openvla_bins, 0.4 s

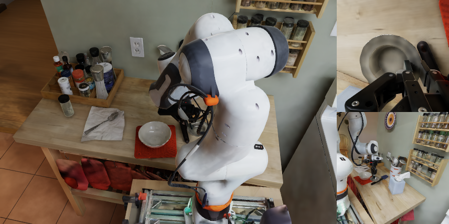R 91 59 1154, 29 75 60, -90 -1 44, 17. Camera 964, 0 -70 -71

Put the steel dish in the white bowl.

91 124 124 127 116 116 0
